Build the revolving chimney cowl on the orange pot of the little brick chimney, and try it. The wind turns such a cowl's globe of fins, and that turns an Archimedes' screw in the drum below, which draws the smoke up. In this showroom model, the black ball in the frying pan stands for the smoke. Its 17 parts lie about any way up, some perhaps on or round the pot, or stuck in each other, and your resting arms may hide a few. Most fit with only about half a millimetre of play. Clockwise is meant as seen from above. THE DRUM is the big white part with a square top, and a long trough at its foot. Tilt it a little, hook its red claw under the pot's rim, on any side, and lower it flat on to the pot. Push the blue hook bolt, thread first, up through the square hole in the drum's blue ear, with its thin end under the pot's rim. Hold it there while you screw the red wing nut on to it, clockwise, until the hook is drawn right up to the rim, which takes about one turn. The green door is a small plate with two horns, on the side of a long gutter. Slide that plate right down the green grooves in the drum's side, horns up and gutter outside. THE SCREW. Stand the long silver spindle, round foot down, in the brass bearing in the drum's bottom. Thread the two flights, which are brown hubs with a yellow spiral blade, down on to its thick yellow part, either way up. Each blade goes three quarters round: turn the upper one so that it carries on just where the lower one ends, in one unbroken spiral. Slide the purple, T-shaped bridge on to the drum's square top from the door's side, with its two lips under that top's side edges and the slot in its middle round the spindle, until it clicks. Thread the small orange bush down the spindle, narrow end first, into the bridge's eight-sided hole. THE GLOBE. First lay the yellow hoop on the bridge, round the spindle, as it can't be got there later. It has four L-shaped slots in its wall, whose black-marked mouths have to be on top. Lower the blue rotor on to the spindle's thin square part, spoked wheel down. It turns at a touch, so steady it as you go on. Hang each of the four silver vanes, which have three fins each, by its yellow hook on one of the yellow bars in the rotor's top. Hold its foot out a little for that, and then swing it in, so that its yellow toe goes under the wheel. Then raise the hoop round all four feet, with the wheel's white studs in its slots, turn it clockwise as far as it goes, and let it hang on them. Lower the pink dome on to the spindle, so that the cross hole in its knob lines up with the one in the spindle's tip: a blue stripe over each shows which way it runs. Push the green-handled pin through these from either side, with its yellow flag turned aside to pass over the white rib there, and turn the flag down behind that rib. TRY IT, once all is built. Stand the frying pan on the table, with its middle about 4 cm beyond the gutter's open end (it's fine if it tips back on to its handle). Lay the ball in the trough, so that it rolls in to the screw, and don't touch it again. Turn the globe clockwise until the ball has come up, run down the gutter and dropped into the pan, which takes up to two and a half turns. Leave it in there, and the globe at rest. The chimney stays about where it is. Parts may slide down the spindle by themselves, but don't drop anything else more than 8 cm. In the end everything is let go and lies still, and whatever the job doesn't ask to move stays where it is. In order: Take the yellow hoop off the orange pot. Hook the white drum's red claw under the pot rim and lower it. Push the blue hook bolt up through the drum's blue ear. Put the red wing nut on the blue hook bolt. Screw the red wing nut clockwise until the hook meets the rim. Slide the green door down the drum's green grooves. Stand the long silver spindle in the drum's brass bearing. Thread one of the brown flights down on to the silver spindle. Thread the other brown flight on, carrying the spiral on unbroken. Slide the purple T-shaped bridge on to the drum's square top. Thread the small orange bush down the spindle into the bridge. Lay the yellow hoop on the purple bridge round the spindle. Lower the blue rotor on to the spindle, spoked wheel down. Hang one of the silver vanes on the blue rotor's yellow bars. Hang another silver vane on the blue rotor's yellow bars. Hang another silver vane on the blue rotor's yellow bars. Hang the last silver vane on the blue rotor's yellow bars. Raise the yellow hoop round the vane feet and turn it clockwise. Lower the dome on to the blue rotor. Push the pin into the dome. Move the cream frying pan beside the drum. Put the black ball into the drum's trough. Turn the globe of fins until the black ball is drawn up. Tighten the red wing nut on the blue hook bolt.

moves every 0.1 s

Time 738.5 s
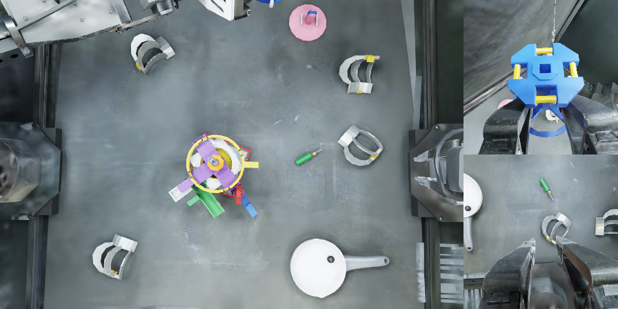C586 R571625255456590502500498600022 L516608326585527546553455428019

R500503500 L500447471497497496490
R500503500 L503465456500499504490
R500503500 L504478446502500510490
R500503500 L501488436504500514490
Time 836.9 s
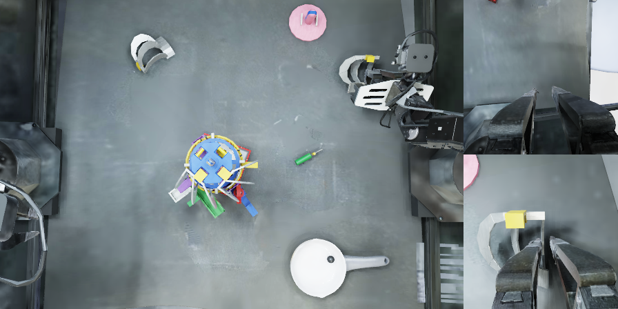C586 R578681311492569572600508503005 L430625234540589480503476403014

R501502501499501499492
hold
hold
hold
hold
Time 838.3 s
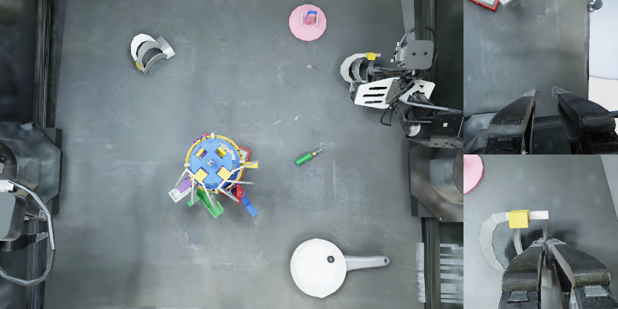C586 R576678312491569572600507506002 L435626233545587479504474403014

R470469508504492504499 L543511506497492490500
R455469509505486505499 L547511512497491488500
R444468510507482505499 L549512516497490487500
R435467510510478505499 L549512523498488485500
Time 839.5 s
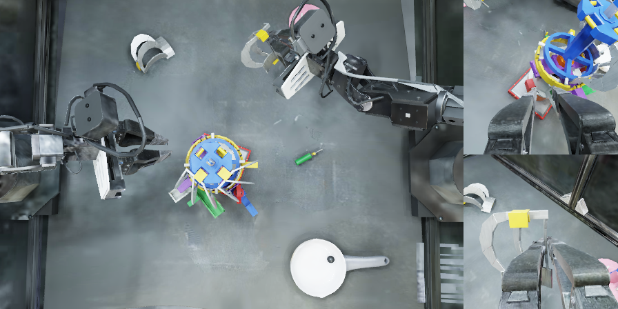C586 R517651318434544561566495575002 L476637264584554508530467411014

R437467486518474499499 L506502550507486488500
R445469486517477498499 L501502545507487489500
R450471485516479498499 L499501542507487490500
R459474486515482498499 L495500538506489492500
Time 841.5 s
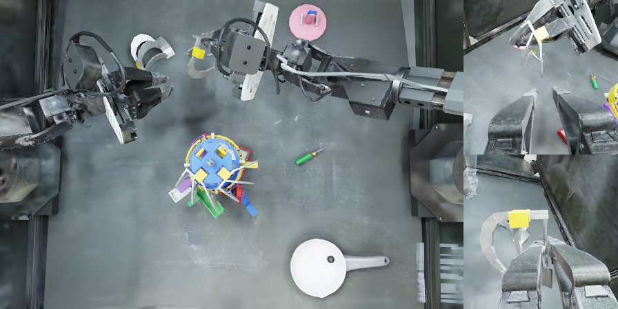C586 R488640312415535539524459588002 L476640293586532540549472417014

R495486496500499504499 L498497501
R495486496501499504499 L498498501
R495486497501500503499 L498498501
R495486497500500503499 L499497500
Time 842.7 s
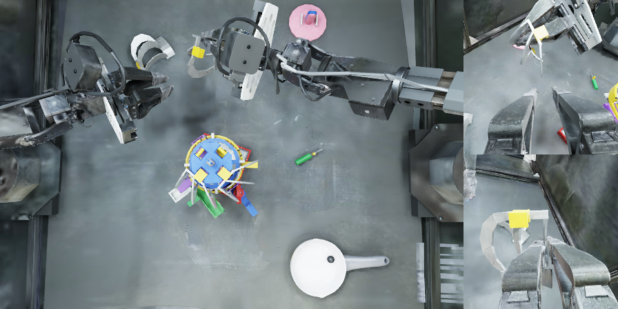C586 R488640312415535539524459588002 L476640293586532540549472417014

R495486495500499503499 L499497500
R495486495500499504499 L498497501
R495486495500499504499 L498498501
R495486496501499504499 L498497501
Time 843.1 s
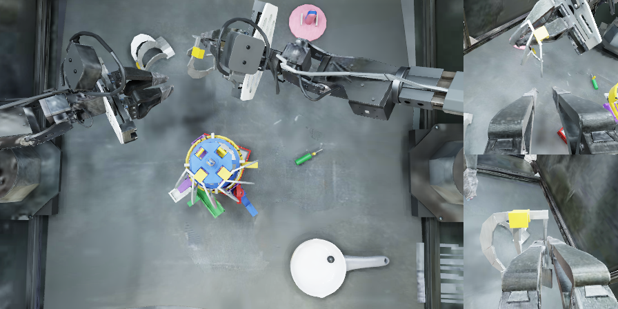C586 R488640312415535539524459588002 L476640293586532540549472417014

R495486496500499504499 L499496500
R495486495500500504499 L498498500
R496486497500500504499 L498497500
R495486496500500504499 L499498500
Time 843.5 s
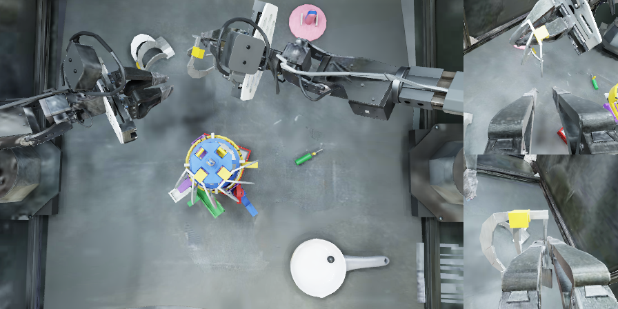C586 R488640312415535539524459588002 L476640293586532540549471418014

R495486496500499504499 L499496500
R496488495500499503499 L499497500
R496486496500500504499 L498497501
R495486496500500504499 L499496500
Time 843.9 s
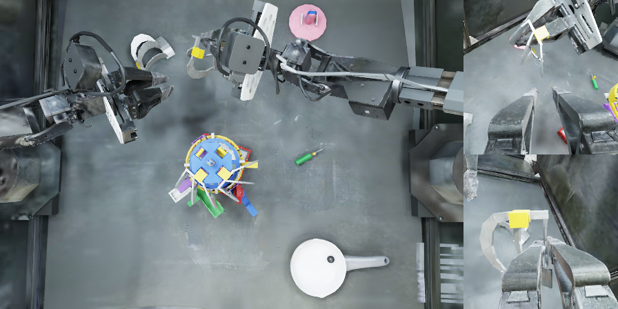C586 R488640312415535539524460588002 L476640293586532540549472417014

R495486496501500504499 L499496500
R495486496501499503499 L498497500
R496487496500499503499 L499497500
R496487495500499503499 L499497500
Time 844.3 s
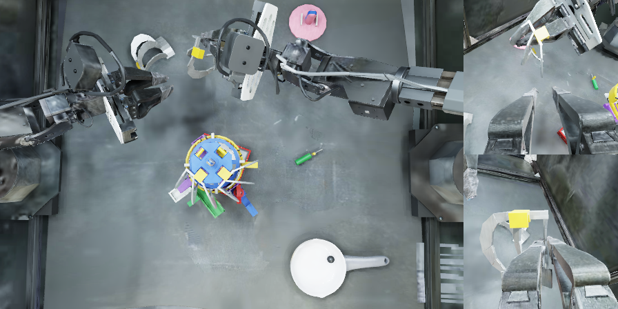C586 R488640312415535539523459588002 L476640293586532540549471418014

R496486496500500504499 L499497500
R496486496500500504499 L499497500
R495486495500500504499 L499496500
R495486496500499504499 L499496500
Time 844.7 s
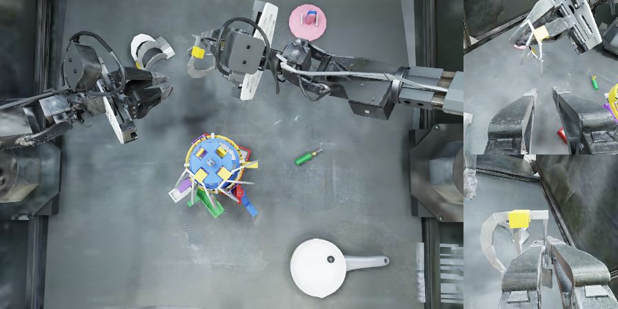C586 R488640312415535539524459588002 L476640293586532540549471418014

R495486495500499504499 L498497501
R495486496501499504499 L498497500
R496486496500500504499 L499496501
R496486496500500504499 L499497500
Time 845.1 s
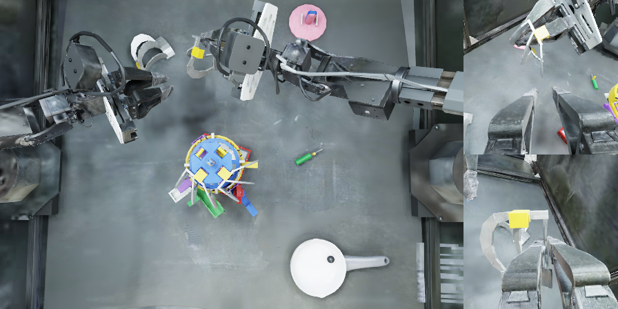C586 R488640312415534539524460588002 L476640293586532540549471418014

R496487496500500503499 L499496501
R495486496501499503499 L499496500
R496487495500499503499 L499497500
R495486495500499504499 L498497500
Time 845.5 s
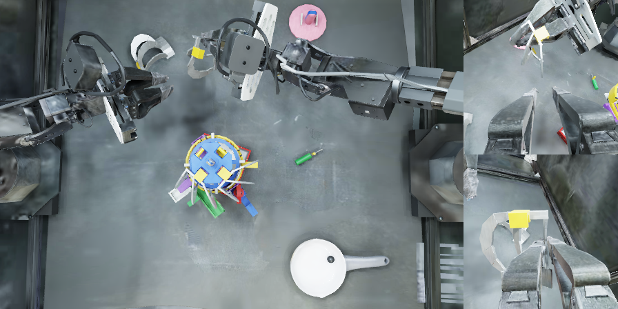C586 R488640312415535539524459588002 L476640293586532540549471418014

R495485496500500504499 L499497500
R496486496500500504499 L499497501
R496487496500500504499 L499497500
R495484496501499504499 L498497500
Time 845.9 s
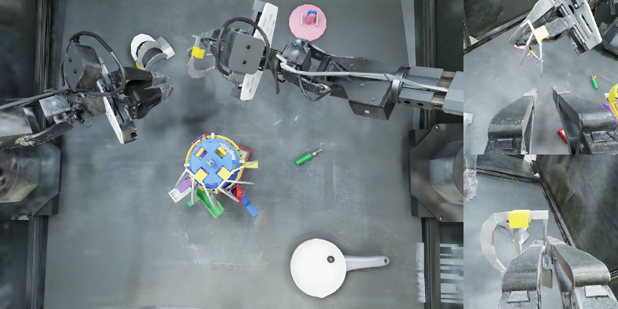C586 R488640312415535539524459588002 L476640293586532540549471418014

R495486495500499504499 L499496500
R495486496500499504499 L499497500
R495486496500500504499 L499497500
R496487497500500503499 L499496501
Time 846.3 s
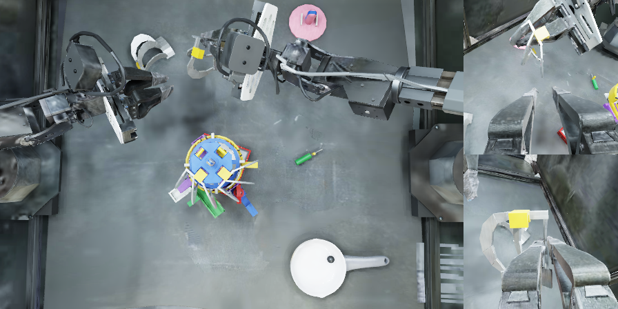C586 R488640312415535539524459588002 L476640293586532540549471418014

R496486496500500504499 L499497501
R495486496501499504499 L499498500
R495486496500500504499 L499497500
R496486496500500503499 L499498500
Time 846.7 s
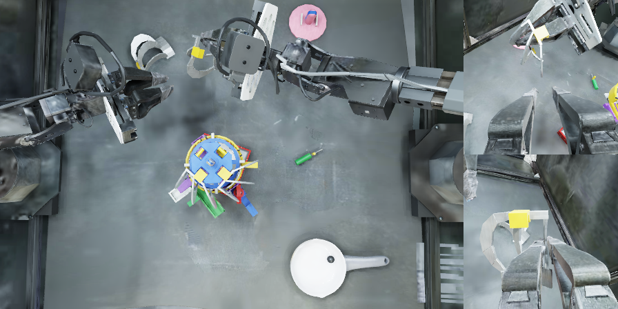C586 R488640312415534539524459588002 L476640293586532540549472418014

R496487495500500503499 L499497501
R495486495500499504499 L498497500
R495485496500499504499 L504498503
R494486495501499504499 L509499505501500498500
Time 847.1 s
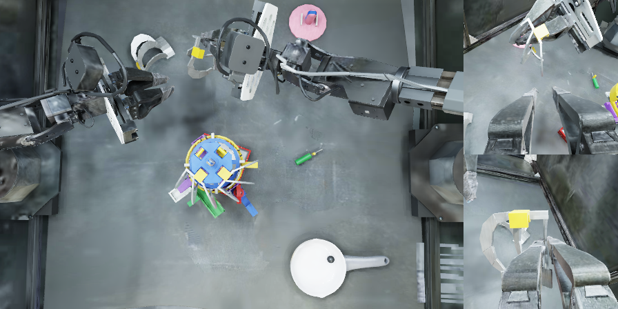C586 R488640312415535539524459588002 L476640293586533539549472417014

R495486496501500504499 L513499507501500497500
R495485496500500504499 L514498509502500496500
R495487495500499503499 L515498510502499496500
R495487495500499504499 L513498510502499496500
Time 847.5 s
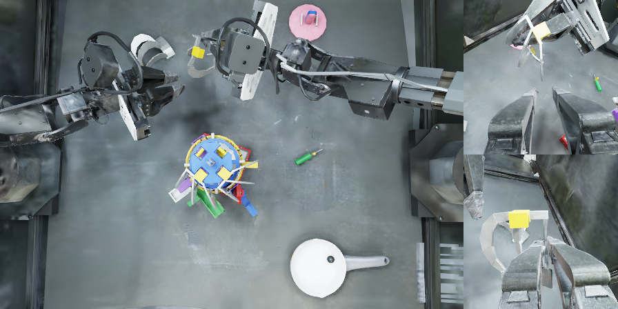C586 R488640312415535539524459588002 L480643294586532539548472417014

R495486495500499504499 L514497510501499497500
R495487496500500504499 L513496510501499497500
R495487496500500504499 L512495510
R495486496500499504499 L508493507501499497500
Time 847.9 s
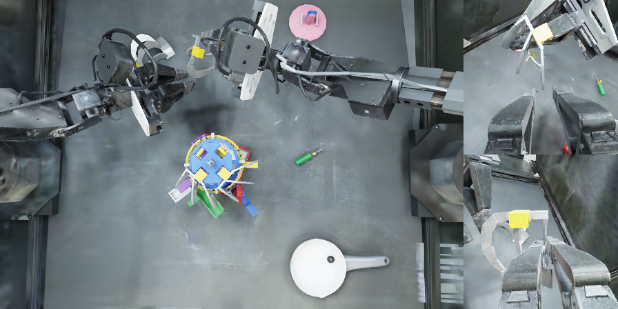C586 R488640312415534539524459588002 L485645296586531539548472417014

R495486495500499503499 L507493506
R495486496500499503499 L507493506
R495486496500500504499 L508494507
R495485496501500504499 L508493508
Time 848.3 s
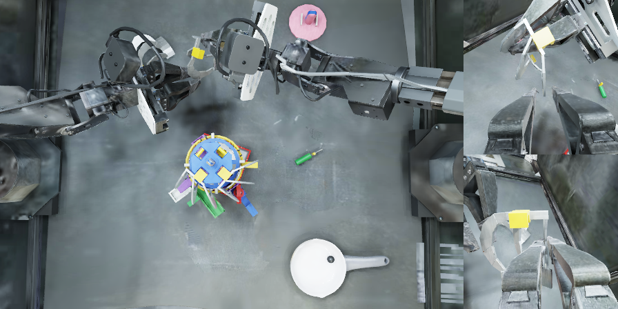C586 R488641312415535539524459588002 L487646297586531539548472417014

R495485496501500504499 L507493507
R495485496501499504499 L504493506
R495486495500499504499 L503491504
R495485495500499504499 L501491504501499498486
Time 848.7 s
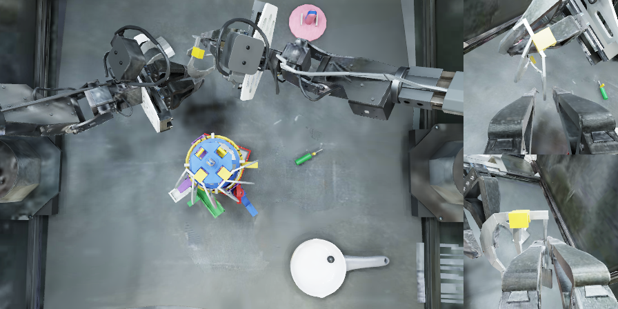C586 R488640312415535539524459588002 L488646298586531539548472417010

R496486496500500504499 L501491504501499498486
R495486496500500504499 L501491504501499498495
R495486496500500504499 L502490502501500497500
R495486496500499504499 L501491502
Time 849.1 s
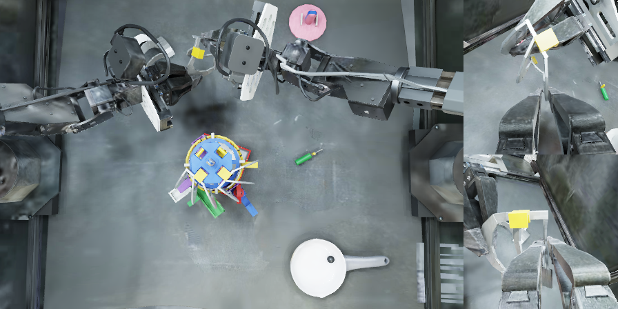C586 R488640312415535539524459588002 L488646298586532540549471417002

R495485496500499504499 L502490502502500497500
R495486495500500504499 L501491502
R495486495500500504499 L501490502
R495486496500500504499 L501490502
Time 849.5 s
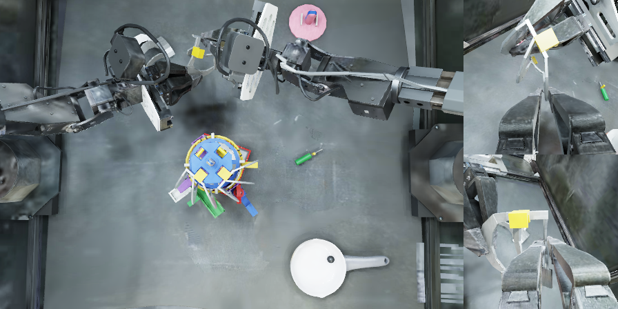C586 R488640312415535539524459588002 L488646299586531540549471417002

R495486495500499504499 L502490501
R495485495500499504499 L501491502
R495485496500499504499 L501491502
R495485495500500504499 L501490502
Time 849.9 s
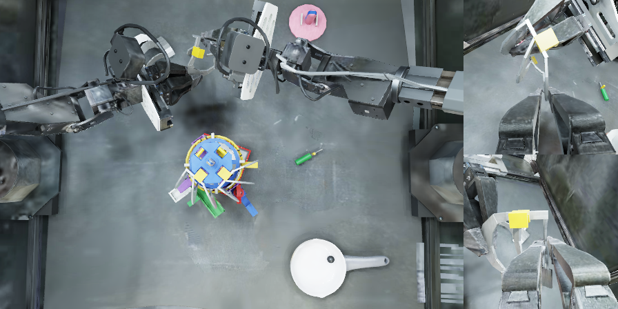C586 R488640312415535539524459588002 L488646299586531540549471417002

R495486495500499504499 L501490502
R495486495500499504499 L501491501
R495486495500499504499 L501491501
R495485495500500504499 L501490502
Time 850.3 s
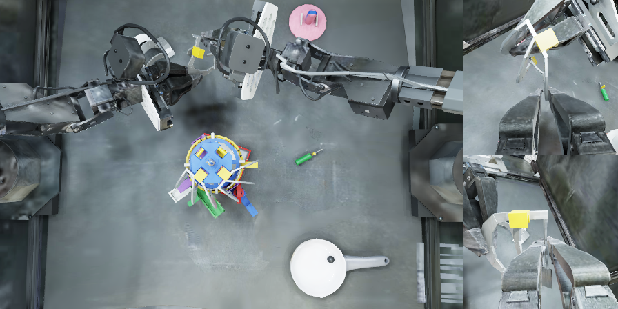C586 R488640312415535539524459588002 L488646299586531540549471417002

R495486495500500504499 L501491501
R495486495500500504499 L501491501
R495486495500499504499 L501491501
R495486495500499504499 L501490501
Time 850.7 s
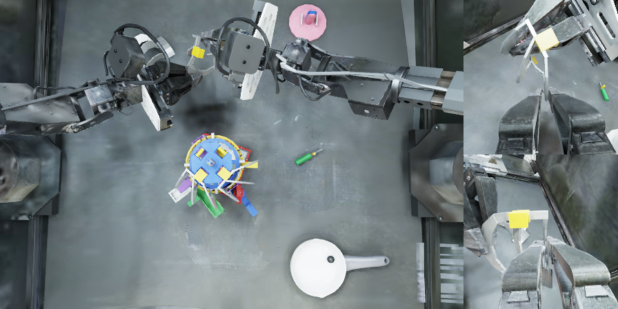C586 R488640312415535539524459588002 L488646299586531540549471417002

R495486495500499504499 L501491501
R495486495500500504499 L501491501
R495485495500500504499 L501491501
R495486495500500504499 L501491501
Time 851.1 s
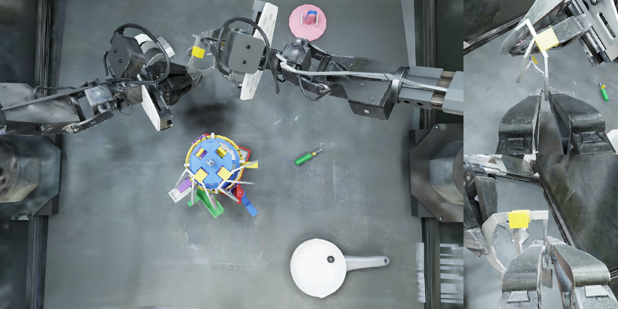C586 R488640312415535539524459588002 L488646299586531540549471417002

R495486494500499504499 L501491501
R495486495500499504499 L501491501
R495486494500499503499 L501491501
R495486495500499504499 L501490501
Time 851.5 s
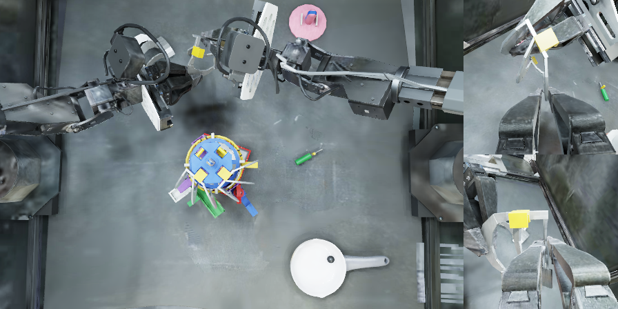C586 R488640312415535539524459588002 L488646299586531540549471417002

R495486495500499504499 L501491502
R495486495500499504499 L501491501
R495486494500499503499 L501492501
R495486494500500503499 L501492501
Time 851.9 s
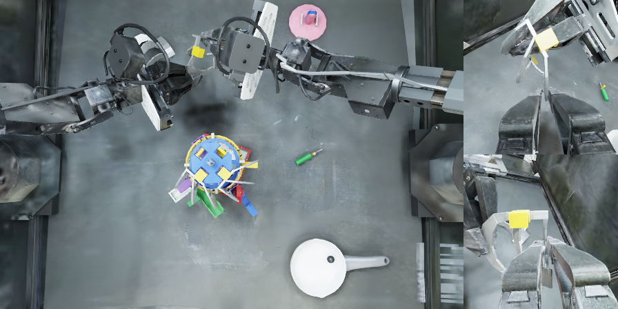C586 R488640312415535539524459588002 L488646299586531540549471417002

R495487495500500503514 L501492501
R495485494500499504513 L501492500
R495486494500499504510 L501492500
R496487495500499504500 L501495501
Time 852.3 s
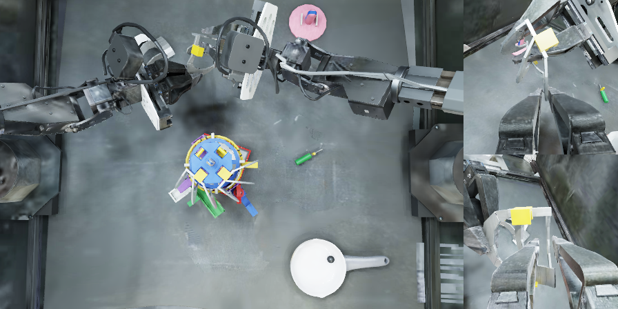C586 R488640312415535539524459588014 L488645299587530540548471417002

R495486496500499504500 L501496500
R495486495501499504500 L501496500
R496486496500500504500 L501495500
R506483492500500503500 L501496500
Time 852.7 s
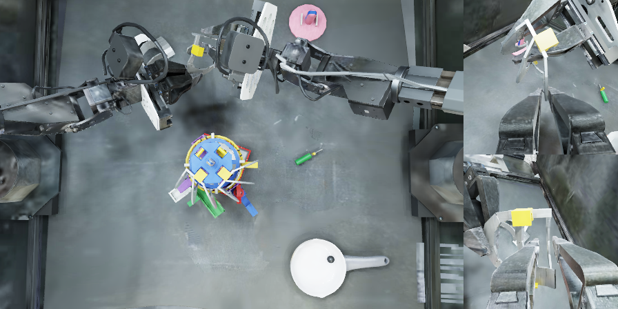C586 R488640312415534539524459588014 L488645299587530540548471417002

R515479487 L501496500
R524476482500499502500 L501496500
R528475480499499501500 L501496501
R531474476498497498500 L501496500
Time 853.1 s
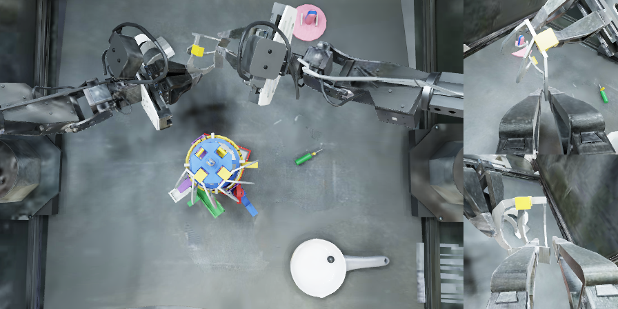C586 R495637309415536539524459588014 L488645299587530540548471417002

R534474473497496495500 L501496500
R540476471496496491500 L505499504503502506499
R544478469495496489500 L510502508506503512499
R550479467494495486500 L513503511508505518499
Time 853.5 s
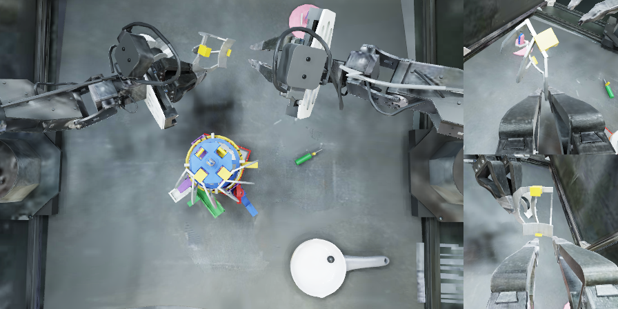C586 R511630300420550533514461591014 L490645300585536539548481414002

R554481465494494484500 L514503511508506520499
R559485465494495484500 L514503509508509522499
R562487468494496484500 L515503506508512523499
R563492469495497483500 L514499502507515523499
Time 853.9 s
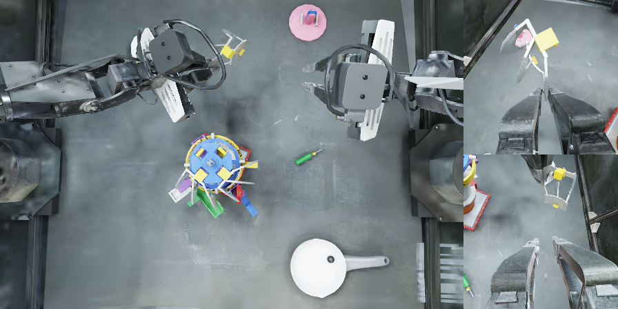C586 R532625289431567525501466594014 L496646302578553533537503407002

R564494471495498484500 L514496498506518522499
R562497474496499485500 L512492493506521520499
R560499476496499485500 L511489489503522518499
R554501478496499487500 L509485485501523515499
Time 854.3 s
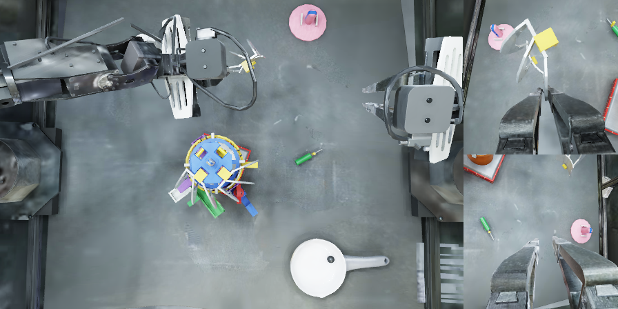C586 R551623282443579522495469595014 L499644299571568520511518402002

R550502480496499488500 L507481483502525514499
R543503484497500490500 L504479481501527511499
R538503486497500491500 L504477480501528510499
R531503488498500492500 L501476479500528507499
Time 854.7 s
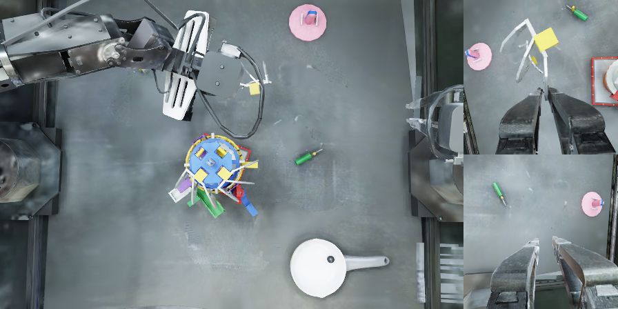C586 R569623276454587519491474596014 L501637291561579498469522407002

R527503490498500493500 L500476478500528506499
R515502493499500496500 L498478476499529504499
R506503495 L497479477499529503499
R501503497 L496481478499528501499
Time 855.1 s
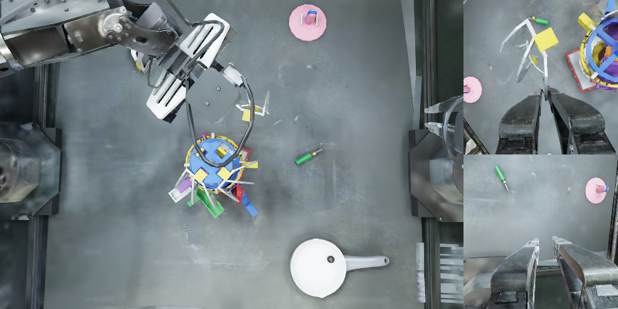C586 R574623275458589520491474596014 L501631284553582480439521424002

R499502497 L495482479498526499499
R498502497 L495483481497524498499
R498502497 L495484483497522498499
R498502497 L496486485497519498499
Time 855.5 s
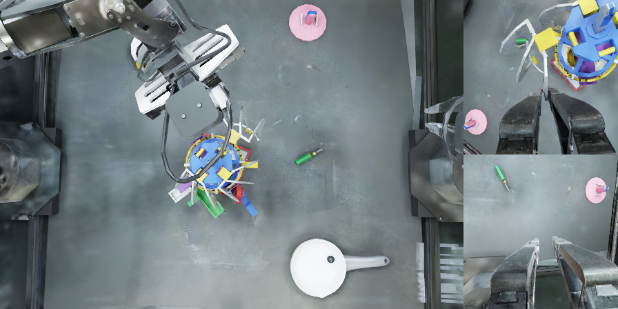C586 R575624275458589520491474596014 L499626277544582463417523450002

R499502497 L496487487497516497499
R498502497 L497488489497513497499
R499501498 L496490490497511498499
R499501498 L498491494498507499499
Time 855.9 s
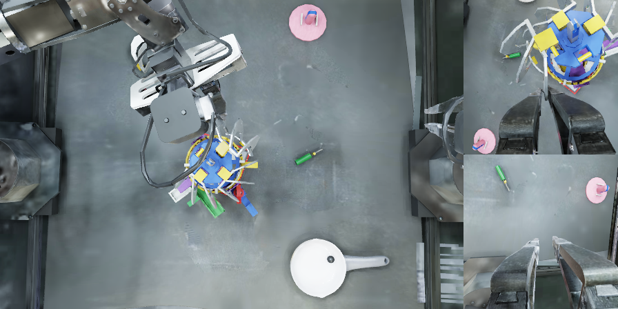C586 R575624275458589519491475596014 L497623273540580455410525464002

R499502498 L499495497498503499499
R499502498 L500495498
R498501498 L500495499
R499501498 L500496499
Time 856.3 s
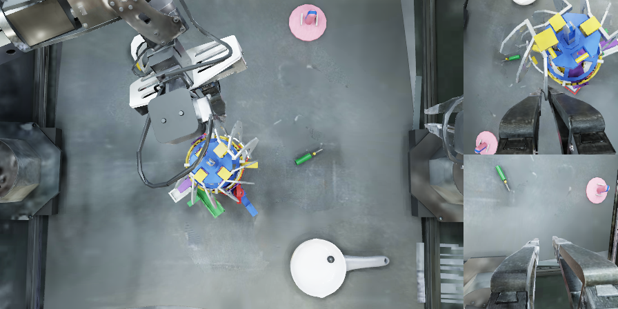C586 R575624275458589519491475596014 L497623273539580454409525466002

L499496500
R499501498 L500497499
R499501498 L500497499
R499502498 L500497499
R499501498 L500496499
R499501498 L500498499
L500497499
L500498499
R499501498 L499497499
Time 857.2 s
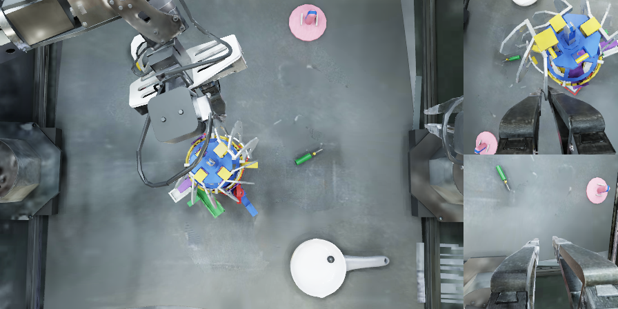C586 R574624274458589519490475596014 L497622273539580454410525466002

L500497500
L500497499
L500498499
L500497498
L500497499
L500498499
L500497499
L500498500
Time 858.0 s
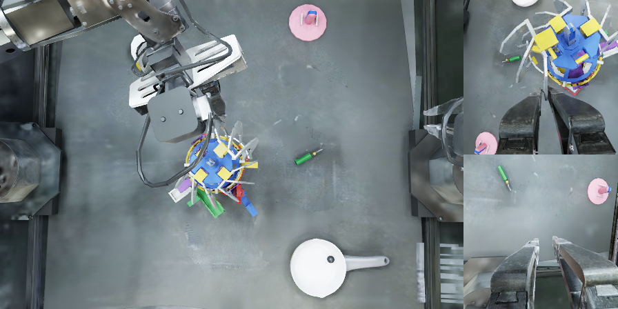C586 R574624274458589519490475596014 L497622273540579454410525465002

L500498500
hold
L500498500
L500503499498500501499
L500508499
L500509500
L500510500498501502499
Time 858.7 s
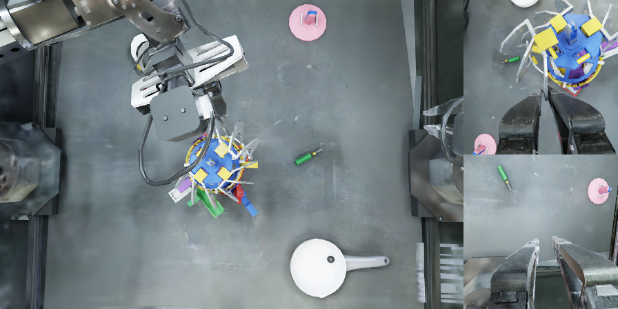C586 R574624274458589518490475596014 L498623273539579453409524465002

L499511499498501502499
L499511499
L498509499
L498507499
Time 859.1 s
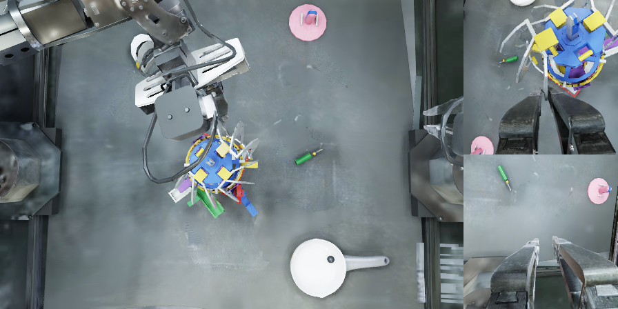C586 R574624274458589518490475596014 L498626273538579452409523466002

L497506499499498501499
L496506499
L496503499
L497500500
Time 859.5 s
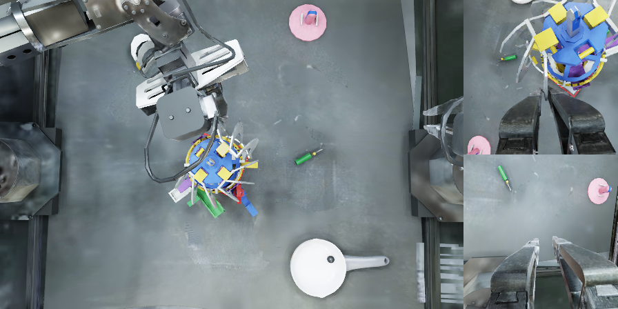C586 R574624274458589518490475596014 L498627273538579452409522465002

L497499498
L497499499
L497499499
L497499499
L498499498
L498498498
L497499499
L497499498
L497499498
L498498498
L497498499
L498498499
L498499499
L498498499
L498498499
L498498499
L498497499
L498498498
L498499498
L499498499
L498498499
L498498499
L498499499
L498501498
L499502499500500499499
L498502499
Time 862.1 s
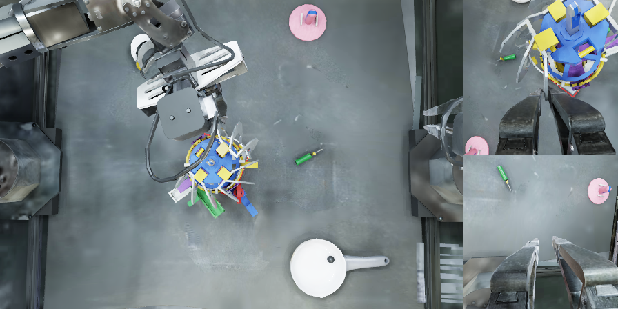C586 R574624274458589518490475596014 L498629273538579452409522464002

L498500499500498499499
L496501499500496499499
L495498500500495499499
L494497500500495499499
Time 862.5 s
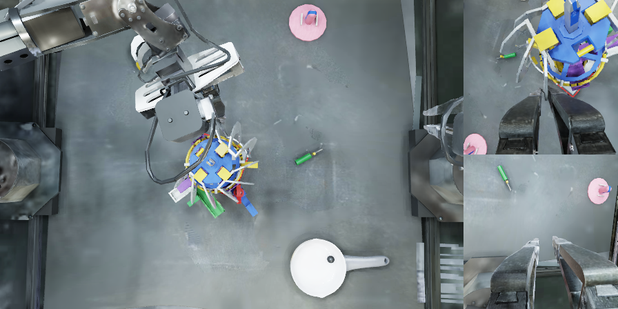C586 R574624274458589518490475596014 L497630273540579453411523462002

L494497500500495500499
L495497500500494500499
L496497499501496501499
L497495499502498502499
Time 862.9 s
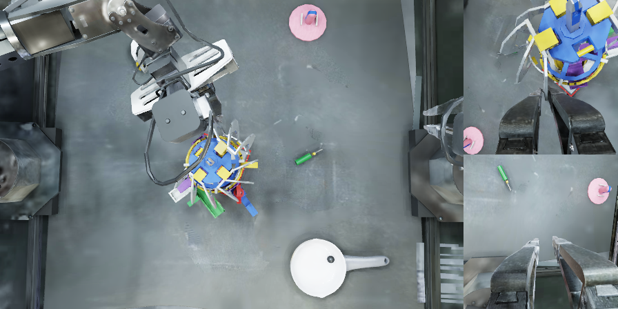C586 R574624274458589518490475596014 L496630274542579456413522456002

L497496498503499503499
L498495497503500503499
L499493498504500502499
L499494497503500502499
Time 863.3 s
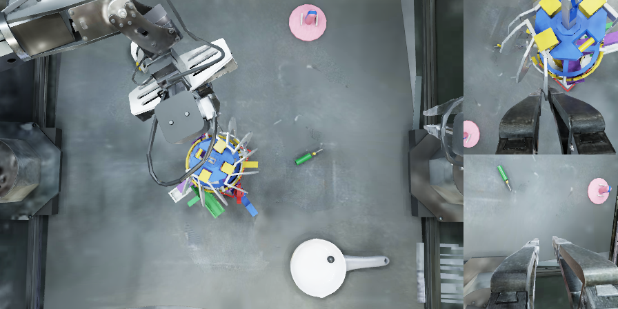C586 R574624274458589518490475596014 L495630275540582459413520455002

L499494497503500502499
L499493497503500502499
L499496497504500503499
L499497497504500504499
